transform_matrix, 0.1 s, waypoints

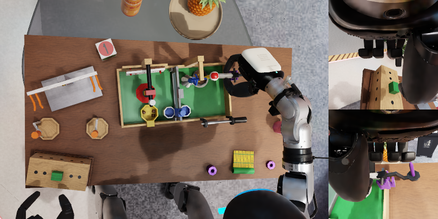R 383 -133 236, -5 27 -96, -100 -7 3, 13, tips -30 -81 202, -27 -111 211, -11 -72 124, 12 -75 124, 33 -86 130. L 68 334 306, 70 -11 -71, 15 99 0, 45, tips 3 73 201, 4 135 209, 10 76 122, 32 81 120, 54 87 122. Camera 314 189 1016, -4 -18 -98, 3 -98 18
right matrix: 0.059 -0.997 -0.048 0.383 -0.960 -0.070 0.270 -0.133 -0.273 0.030 -0.962 0.236; gripper: 0.013; thumb: -0.030 -0.081 0.202; index: -0.027 -0.111 0.211; middle: -0.011 -0.072 0.124; ring: 0.012 -0.075 0.124; little: 0.033 -0.086 0.130
left matrix: -0.699 0.147 0.700 0.068 0.103 0.989 -0.105 0.334 -0.708 -0.002 -0.706 0.306; gripper: 0.045; thumb: 0.003 0.073 0.201; index: 0.004 0.135 0.209; middle: 0.010 0.076 0.122; ring: 0.032 0.081 0.120; little: 0.054 0.087 0.122

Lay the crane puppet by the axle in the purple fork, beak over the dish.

right matrix: 0.061 -0.997 -0.047 0.383 -0.961 -0.071 0.268 -0.133 -0.270 0.029 -0.962 0.233; gripper: 0.000; index: -0.027 -0.110 0.211
left matrix: -0.700 0.142 0.700 0.068 0.097 0.990 -0.105 0.334 -0.707 -0.005 -0.707 0.306; gripper: 0.052; index: 0.004 0.134 0.209
